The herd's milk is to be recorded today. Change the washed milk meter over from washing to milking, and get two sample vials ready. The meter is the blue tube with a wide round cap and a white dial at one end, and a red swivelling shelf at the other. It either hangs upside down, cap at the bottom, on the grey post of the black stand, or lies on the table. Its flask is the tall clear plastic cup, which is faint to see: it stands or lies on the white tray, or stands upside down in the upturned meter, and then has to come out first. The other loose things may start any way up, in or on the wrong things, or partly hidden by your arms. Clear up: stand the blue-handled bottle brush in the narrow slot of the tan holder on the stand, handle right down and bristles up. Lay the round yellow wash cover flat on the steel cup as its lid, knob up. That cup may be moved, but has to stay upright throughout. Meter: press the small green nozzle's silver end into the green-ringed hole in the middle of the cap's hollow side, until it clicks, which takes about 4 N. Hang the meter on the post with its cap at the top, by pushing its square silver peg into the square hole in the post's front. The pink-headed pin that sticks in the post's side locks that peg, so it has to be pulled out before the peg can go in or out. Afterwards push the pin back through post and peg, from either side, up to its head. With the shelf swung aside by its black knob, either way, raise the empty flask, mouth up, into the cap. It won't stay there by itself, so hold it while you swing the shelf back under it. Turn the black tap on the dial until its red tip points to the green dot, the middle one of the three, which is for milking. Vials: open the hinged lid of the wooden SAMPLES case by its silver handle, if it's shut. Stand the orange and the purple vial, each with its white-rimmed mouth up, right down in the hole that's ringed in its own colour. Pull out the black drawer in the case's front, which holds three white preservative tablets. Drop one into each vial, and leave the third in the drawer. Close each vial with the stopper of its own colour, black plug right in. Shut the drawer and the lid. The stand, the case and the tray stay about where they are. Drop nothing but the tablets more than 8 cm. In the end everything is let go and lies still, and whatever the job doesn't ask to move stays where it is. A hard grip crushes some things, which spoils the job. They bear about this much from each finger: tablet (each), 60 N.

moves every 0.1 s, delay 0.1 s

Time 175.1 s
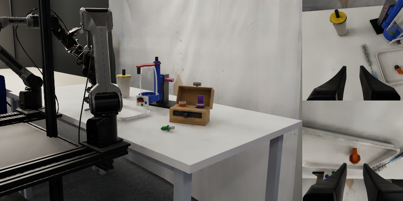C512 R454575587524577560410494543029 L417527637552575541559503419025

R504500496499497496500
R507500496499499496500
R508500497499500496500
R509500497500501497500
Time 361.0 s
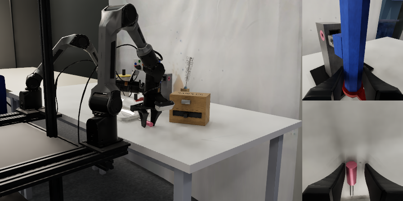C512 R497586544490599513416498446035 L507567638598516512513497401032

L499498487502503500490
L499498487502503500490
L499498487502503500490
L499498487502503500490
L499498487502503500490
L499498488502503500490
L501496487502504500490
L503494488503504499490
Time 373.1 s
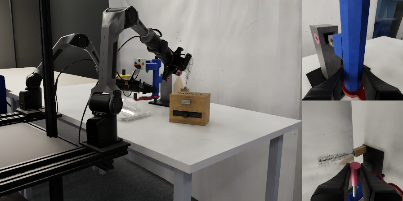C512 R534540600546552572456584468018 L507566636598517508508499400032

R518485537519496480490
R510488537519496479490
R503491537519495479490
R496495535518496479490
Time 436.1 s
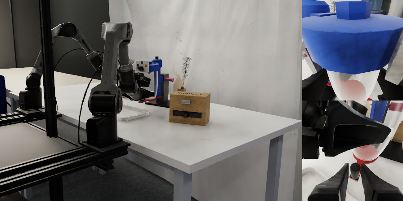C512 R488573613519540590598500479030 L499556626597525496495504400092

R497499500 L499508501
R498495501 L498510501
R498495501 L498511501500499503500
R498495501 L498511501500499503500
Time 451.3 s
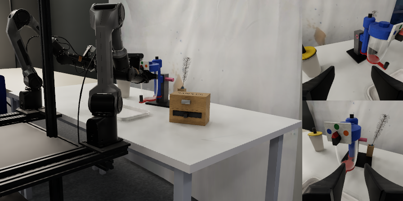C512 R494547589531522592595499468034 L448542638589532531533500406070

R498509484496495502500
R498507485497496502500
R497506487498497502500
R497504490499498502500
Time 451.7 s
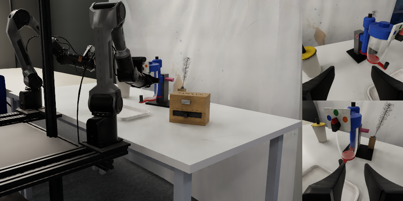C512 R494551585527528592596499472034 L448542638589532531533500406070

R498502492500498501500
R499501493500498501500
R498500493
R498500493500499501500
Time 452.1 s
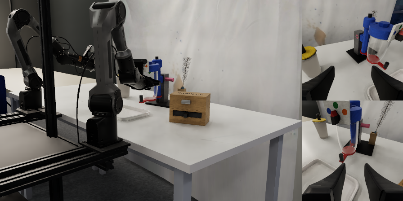C512 R494553582524532592597500474034 L448542638589532531533500406070

R498500494
R498498496
R498496498
R499495500
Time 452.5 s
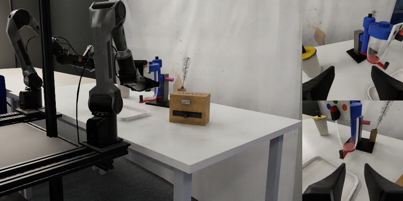C512 R494554580523534591597500475034 L448542638589532531533500406070

R499495500
R499495500
R498495500
R498495500
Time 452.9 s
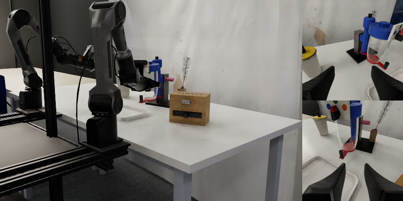C512 R494554580523534591597500475034 L448542638589532531533500406070

R498495500
R498495501
R498494500
R498495501
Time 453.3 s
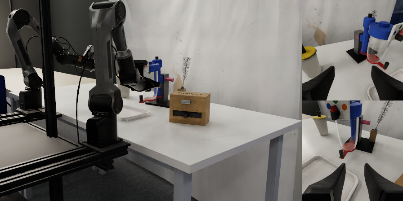C512 R494554580523534591597500475034 L448542638589532531533500406070

R498495501
R499495501
R498495501
R499495501
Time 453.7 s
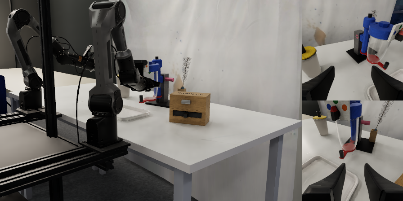C512 R494554580523534591597500475034 L448542638589532531533500406070

R499495501
R498495501
R499495501
R498495501
R498495501
R499495501
R498495501
R498495501
R498495501
done
